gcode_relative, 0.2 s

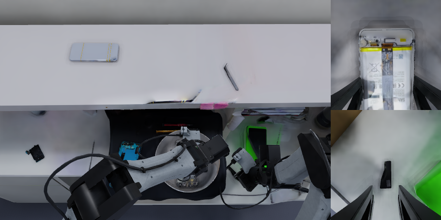R 269 -263 -108, 31 28 -91, 66 -76 -1, 36. L 282 -52 17, 37 0 -93, -1 -100 -1, 69. Camera 5 42 856, 49 -3 -87, -1 -100 3

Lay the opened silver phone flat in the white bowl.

T1 G91 G1 X0.0 Y0.0 Z0.0 A0.0 B0.0 C0.0 S36.7
T2 G91 G1 X0.4 Y-0.2 Z0.5 A0.0 B0.0 C0.0 S28.1
